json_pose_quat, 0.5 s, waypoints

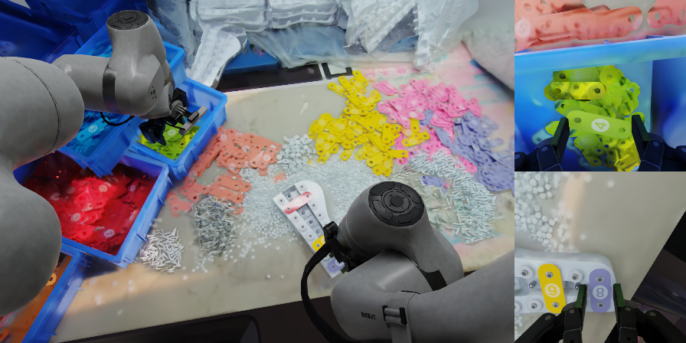R 270 -209 48, -2 -1 -100, -91 -42 2, 35. L 661 145 58, -2 1 -100, -74 67 2, 73. Camera 154 -2 790, 44 -7 -90, -16 -99 0
{"right": {"position": [0.270, -0.209, 0.048], "rotation": [0.011, 0.842, -0.540, -0.005], "gripper": 0.035}, "left": {"position": [0.661, 0.145, 0.058], "rotation": [0.005, 0.407, -0.914, -0.008], "gripper": 0.073}}

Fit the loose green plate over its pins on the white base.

{"right": {"position": [0.314, -0.249, 0.096], "rotation": [0.009, 0.816, -0.578, -0.004]}, "left": {"position": [0.619, 0.101, 0.127], "rotation": [0.003, 0.397, -0.918, -0.001], "gripper": 0.033}}
